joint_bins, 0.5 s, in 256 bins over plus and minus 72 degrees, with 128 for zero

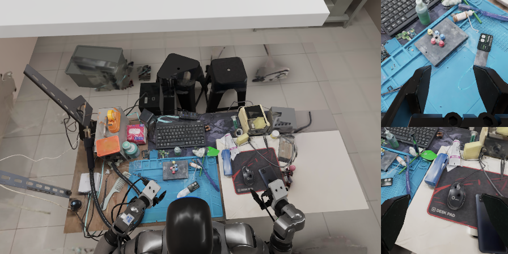R joints 14 -36 -69 -48 14 76 83, 161 -278 208, 74 32 -59, 36 -93 -5, 82. L joints 13 63 26 -58 -66 62 -2, 198 131 133, 56 -48 -67, -68 -73 -5, 49. Camera 34 -2 1045, 44 -2 -90, -7 -100 -2

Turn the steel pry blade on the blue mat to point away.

128 128 128 128 128 128 128 255 53 93 40 161 129 148 161 148
